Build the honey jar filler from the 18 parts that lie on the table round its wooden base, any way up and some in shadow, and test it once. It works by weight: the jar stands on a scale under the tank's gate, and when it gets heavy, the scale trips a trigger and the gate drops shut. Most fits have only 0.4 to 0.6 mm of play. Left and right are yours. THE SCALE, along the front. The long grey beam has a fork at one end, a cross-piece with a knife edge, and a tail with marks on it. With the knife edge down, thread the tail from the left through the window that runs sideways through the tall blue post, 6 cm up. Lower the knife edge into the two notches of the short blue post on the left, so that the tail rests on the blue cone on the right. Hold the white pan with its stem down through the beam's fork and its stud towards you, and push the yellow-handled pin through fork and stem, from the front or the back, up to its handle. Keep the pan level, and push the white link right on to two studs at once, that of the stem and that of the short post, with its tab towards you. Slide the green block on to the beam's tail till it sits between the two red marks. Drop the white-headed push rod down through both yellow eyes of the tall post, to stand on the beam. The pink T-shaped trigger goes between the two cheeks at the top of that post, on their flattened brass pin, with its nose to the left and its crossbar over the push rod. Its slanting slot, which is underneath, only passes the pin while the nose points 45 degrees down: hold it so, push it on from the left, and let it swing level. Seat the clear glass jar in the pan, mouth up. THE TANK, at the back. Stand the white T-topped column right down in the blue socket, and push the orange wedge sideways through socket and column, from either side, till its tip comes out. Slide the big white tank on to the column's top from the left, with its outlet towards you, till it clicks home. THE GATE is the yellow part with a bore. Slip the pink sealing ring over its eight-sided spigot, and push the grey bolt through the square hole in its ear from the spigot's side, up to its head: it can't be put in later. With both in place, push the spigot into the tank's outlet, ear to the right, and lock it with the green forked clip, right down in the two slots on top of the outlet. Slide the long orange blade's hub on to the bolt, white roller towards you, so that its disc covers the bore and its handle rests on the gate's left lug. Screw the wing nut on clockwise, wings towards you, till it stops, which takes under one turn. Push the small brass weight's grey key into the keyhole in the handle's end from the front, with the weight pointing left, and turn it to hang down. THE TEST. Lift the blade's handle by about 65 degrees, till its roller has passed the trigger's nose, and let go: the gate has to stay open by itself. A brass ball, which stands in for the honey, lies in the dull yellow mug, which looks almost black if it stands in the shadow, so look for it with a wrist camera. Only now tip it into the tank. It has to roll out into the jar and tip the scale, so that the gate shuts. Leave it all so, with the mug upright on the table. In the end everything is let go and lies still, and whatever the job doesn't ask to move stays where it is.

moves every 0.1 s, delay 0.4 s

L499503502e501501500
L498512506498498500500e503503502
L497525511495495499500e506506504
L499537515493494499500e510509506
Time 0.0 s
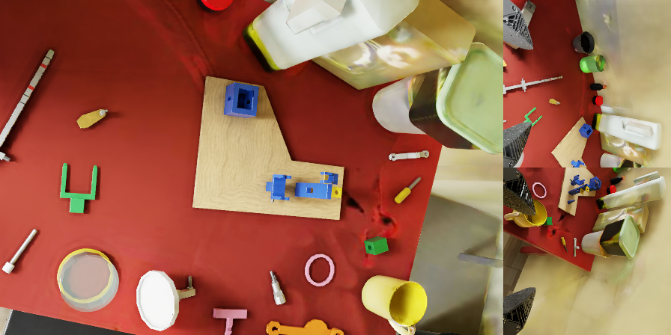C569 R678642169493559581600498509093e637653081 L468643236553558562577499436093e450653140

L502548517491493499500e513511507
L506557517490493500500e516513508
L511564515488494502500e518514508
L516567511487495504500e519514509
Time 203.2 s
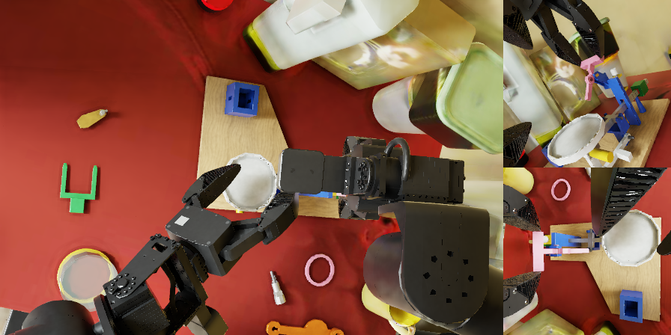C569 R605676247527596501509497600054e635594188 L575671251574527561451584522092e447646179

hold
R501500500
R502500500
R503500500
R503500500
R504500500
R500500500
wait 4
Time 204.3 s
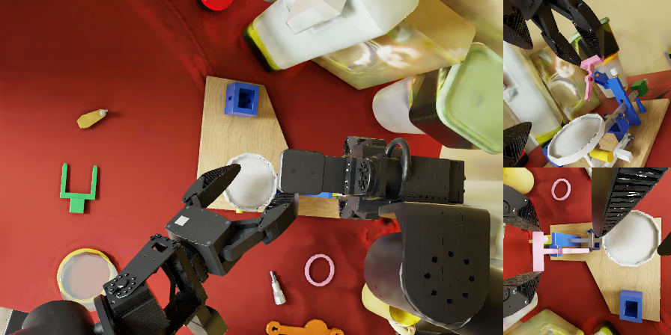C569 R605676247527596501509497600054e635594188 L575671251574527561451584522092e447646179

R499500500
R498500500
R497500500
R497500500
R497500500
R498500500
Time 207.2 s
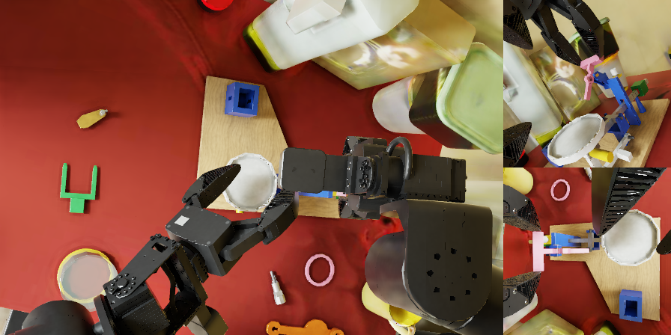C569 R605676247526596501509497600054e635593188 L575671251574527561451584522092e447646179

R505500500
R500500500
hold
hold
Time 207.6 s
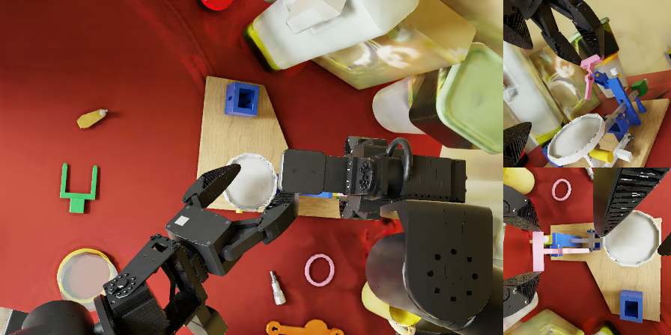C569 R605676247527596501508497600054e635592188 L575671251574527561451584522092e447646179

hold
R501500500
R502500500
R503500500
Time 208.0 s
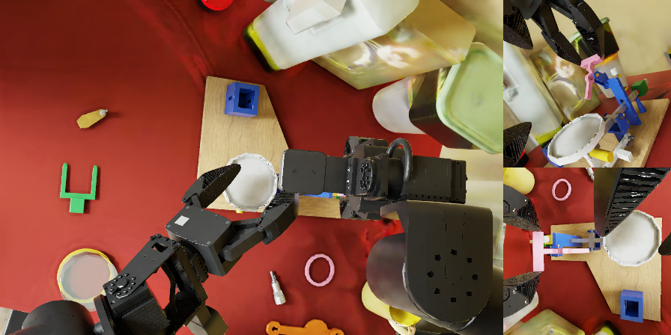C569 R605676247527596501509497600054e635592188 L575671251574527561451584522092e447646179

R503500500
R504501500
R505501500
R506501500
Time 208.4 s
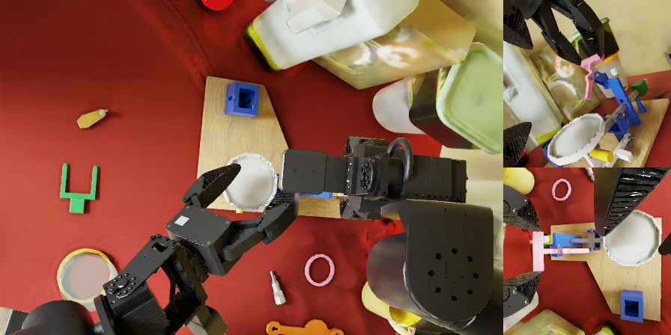C569 R605676247527596501509497600054e635592188 L575671251574527561451584522092e447646179

R500500500
hold
hold
hold
hold
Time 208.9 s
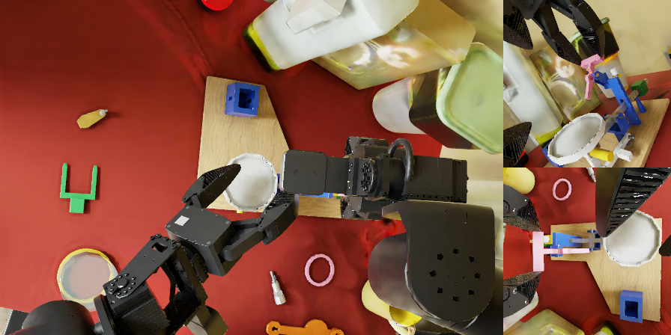C569 R605676247527596501509497600054e635592188 L575671251574527561451584522092e447646179

hold
R498500500
R497500500
R497500501
R498500500
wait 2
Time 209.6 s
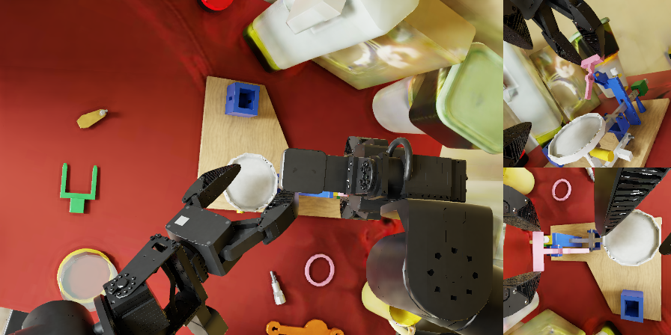C569 R605676247527596501509496600054e635592189 L575671251574527561451584522092e447646179

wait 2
R499500500499499500490
R499499500499499499490
hold
R501500500
R502500499
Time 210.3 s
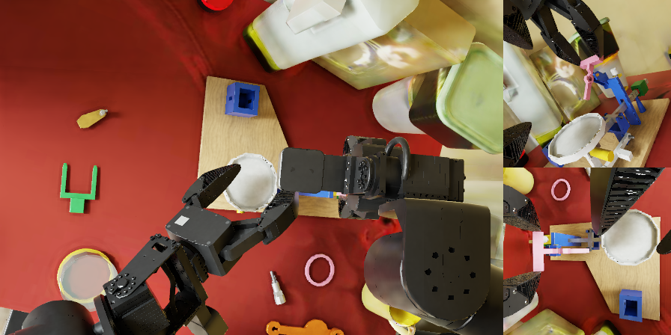C569 R604676247527596501509497600054e634592189 L575671251574527561451584522092e447646179

R502500499
R503500499
R502500500
R502500500
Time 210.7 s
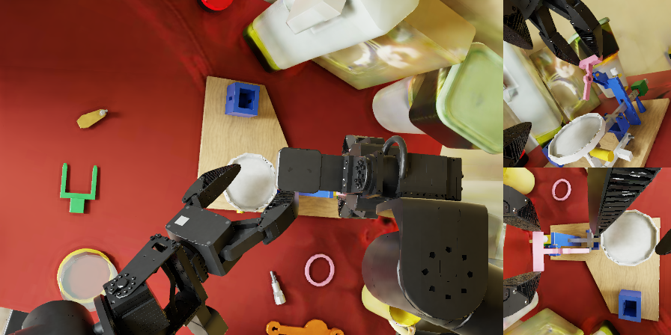C569 R604675247528596501508497600054e634592189 L575671251574527561451584522092e447646179

hold
R502500500
R502500500
R503500500
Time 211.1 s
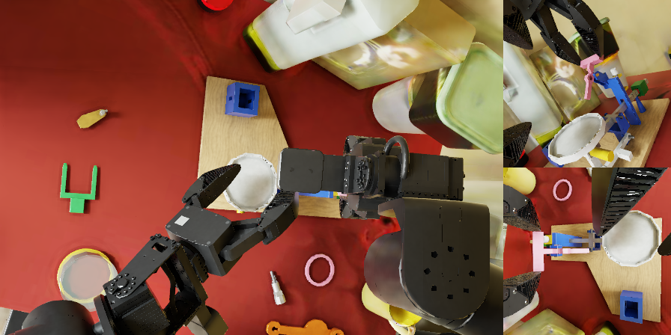C569 R605676247528596500508497600054e634592189 L575671251574527561451584522092e447646179

R503500500
R503500500
R503500500
R500500500
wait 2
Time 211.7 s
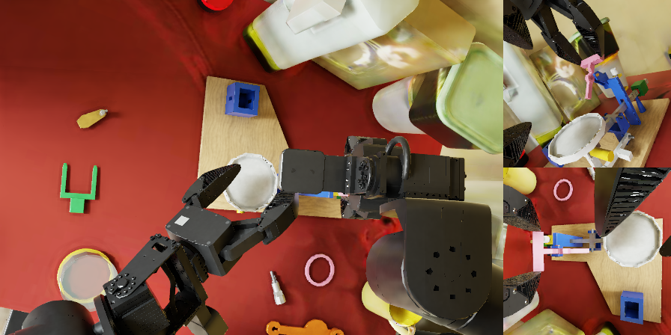C569 R605676247528596500508497600054e634592189 L575671251574527561451584522092e447646179

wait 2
R501500500
R502500500
R503500500
R503500500
R504500500
R505500500
R506500500
R505500500
R500500500
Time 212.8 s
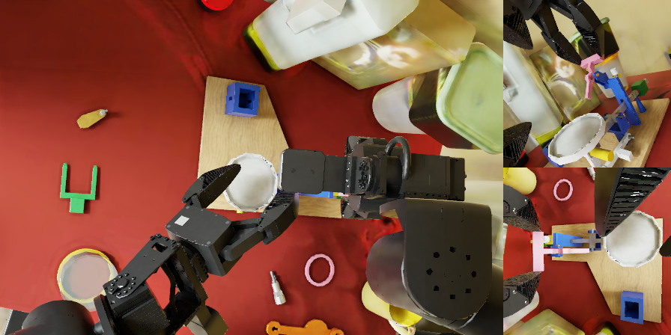C569 R605676247528596500508497600054e635592189 L575671251574527561451584522092e447646179

hold
hold
hold
hold
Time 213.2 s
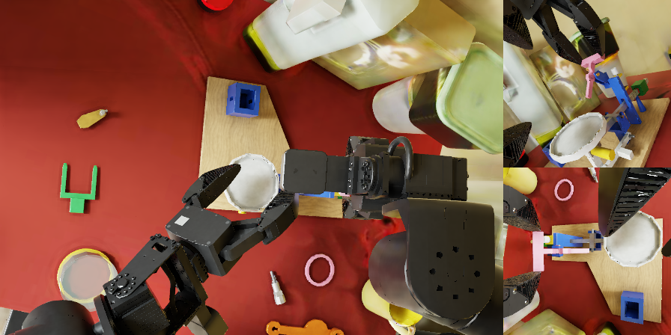C569 R606675247528596500508497600054e635592188 L575671251574527561451584522092e447646179

hold
R498500500
R497500500
R497500500
R498500500
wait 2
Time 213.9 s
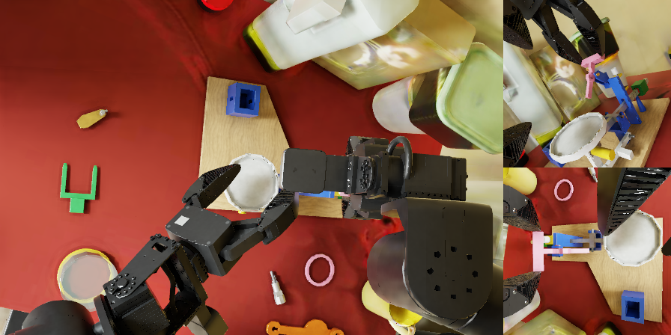C569 R606675247528596500509497600054e634592189 L575671251574527561451584522092e447646179

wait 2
R499501500
R499502500499500499490
R499502501
R501501500
R503501500
R503501500
R503501500
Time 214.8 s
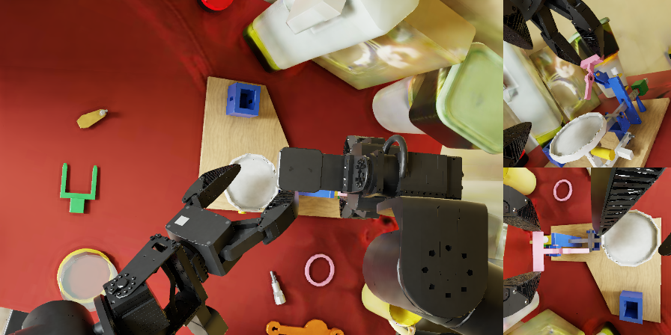C569 R605676247529596500508498600054e633592189 L575671251574527561451584522092e447646179

R504501499
R504501499
R503500500
R502500500
R503500500
R503500500
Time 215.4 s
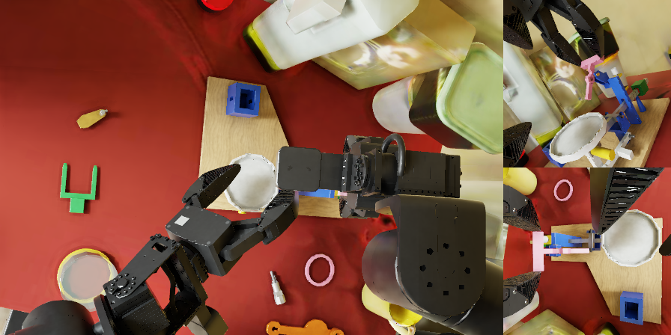C569 R605676247529596499508498600054e633592189 L575671251574527561451584522092e447646179

R503500500
R504500500
R500500500
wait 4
R501500500
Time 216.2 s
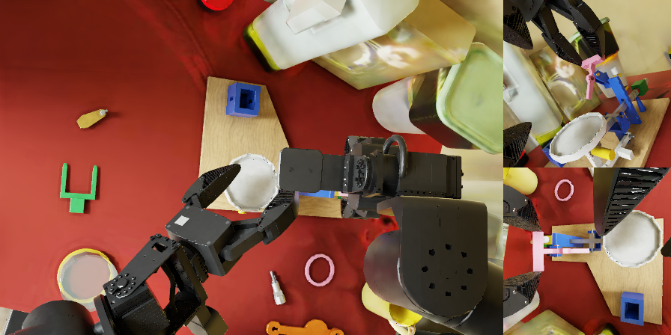C569 R606676247529596500508498600054e634592189 L575671251574527561451584522092e447646179

R502500500
R503500500
R503500500
R504500500
R500500500
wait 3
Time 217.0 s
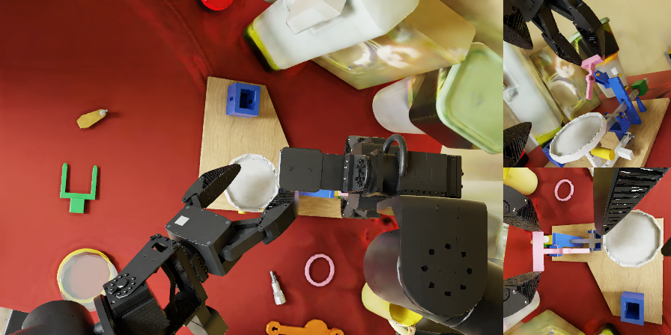C569 R606676247529596500508498600054e634592189 L575671251574527561451584522092e447646179

hold
R499500500
R498500500
R497500500
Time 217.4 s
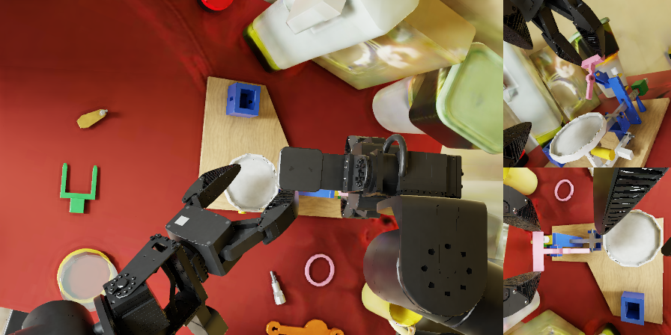C569 R606676247529596500509498600054e633592189 L575671251574527561451584522092e447646179

R497500500
R497500500
hold
hold
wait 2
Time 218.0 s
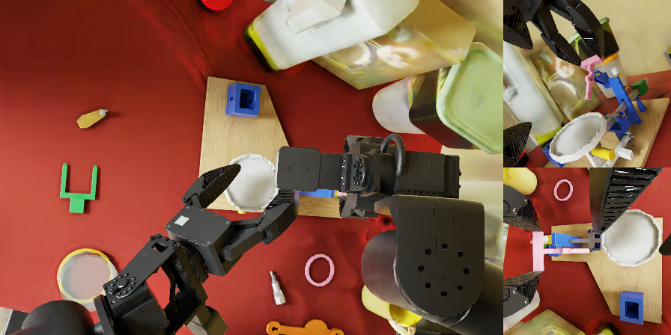C569 R605676247529596500509498600054e633592189 L575671251574527561451584522092e447646179

R499500501
hold
R500500501
hold
R501500501
R502500501
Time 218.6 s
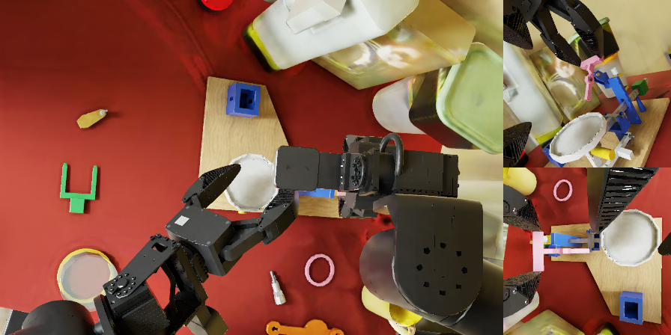C569 R605676247529596499508498600054e633592189 L575671251574527561451584522092e447646179

R502500501
R503500501
R503500500
R503500500
R503500501
R503499501
R503499501
R503499501
R504499501
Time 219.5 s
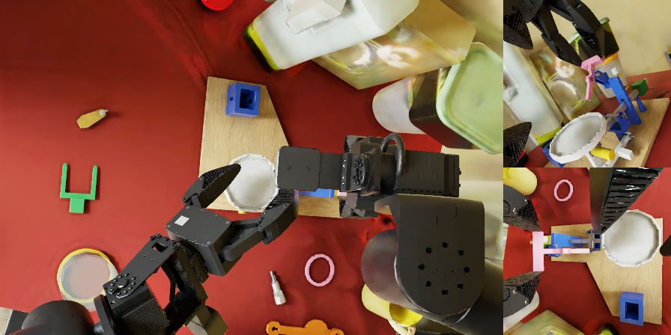C569 R605676247529596499508498600054e633592189 L575671251574527561451584522092e447646179

R504499500
R500500500
hold
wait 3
R501500500
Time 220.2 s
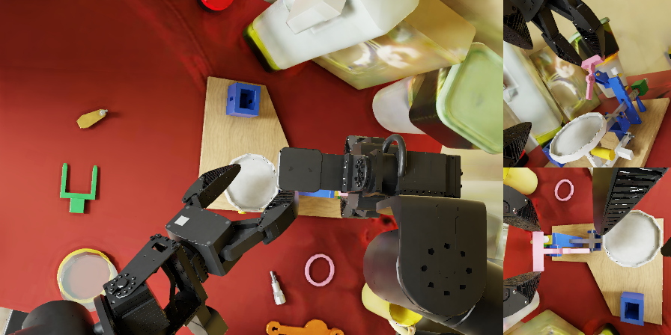C569 R606676247529596500508498600054e633592189 L575671251574527561451584522092e447646179

R502500500
R503500500
R503500500
R500500500
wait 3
R499500500
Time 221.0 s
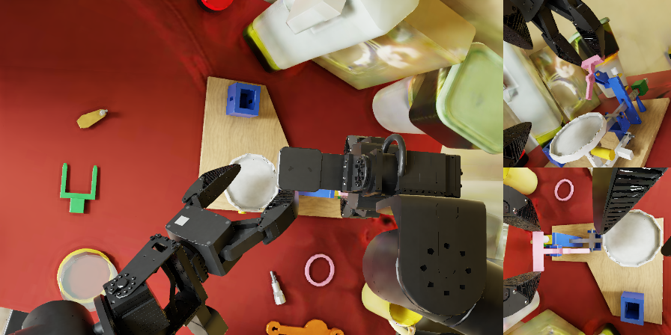C569 R605676247529596500508498600054e633592189 L575671251574527561451584522092e447646179

R498500500
R497500500
R497500500
R497500501
R497499500
R498499500
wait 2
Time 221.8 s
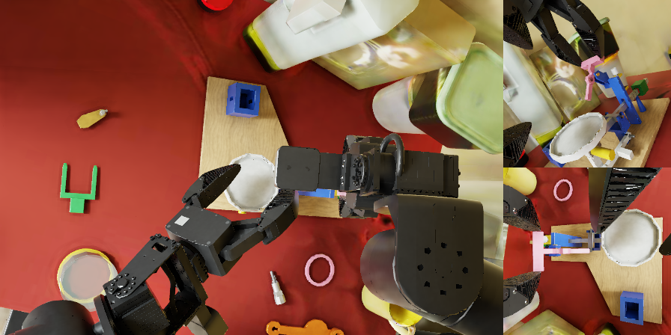C569 R605676247529596499509498600054e633592189 L575671251574527561451584522092e447646179

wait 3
R499498500
R499497500
R499498500500500499490
R500499500
R502500500
R504500499
R505500499
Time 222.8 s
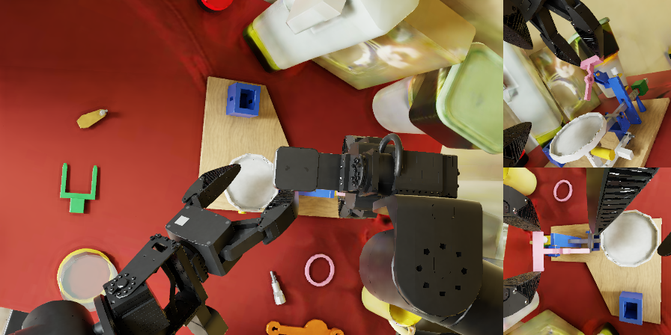C569 R604676247529596499508498600054e632592189 L575671251574527561451584522092e447646179

R505501499
R505501500
R505501499
R506501499
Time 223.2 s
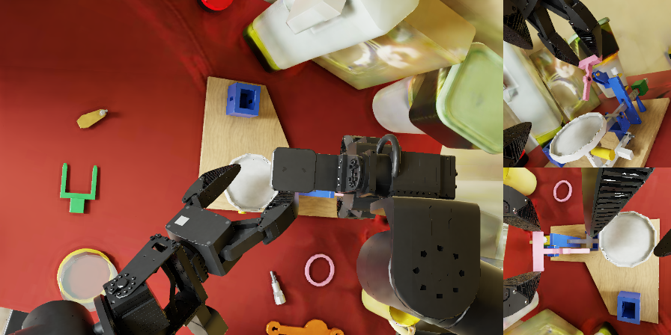C569 R604675247529596500508498600054e632591189 L575671251574527561451584522092e447646179

R506501499
R505501500
R505501500
R505501500
R505501500
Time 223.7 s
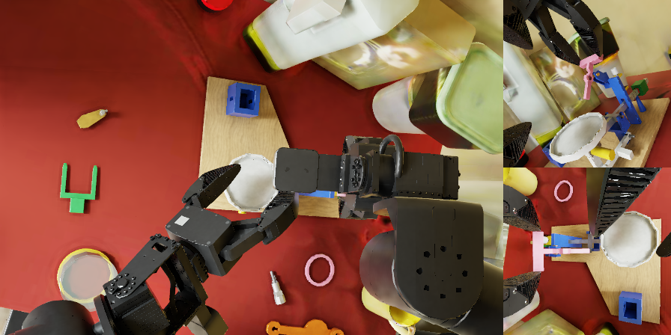C569 R605675247529596500508498600054e633591189 L575671251574527561451584522092e447646179

R505501499
R505501500
R504501500
R504501499
R504501499
R500500500
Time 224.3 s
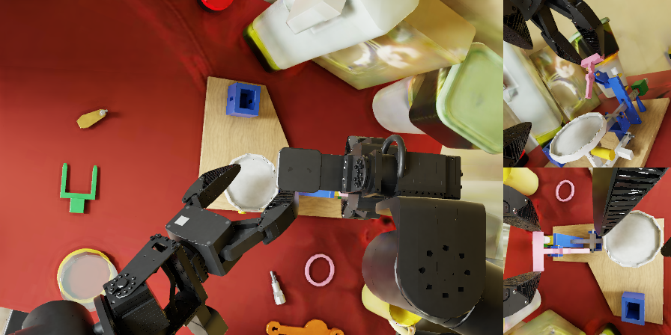C569 R606675247530596500508498600054e633591189 L575671251574527561451584522092e447646179

hold
hold
hold
hold
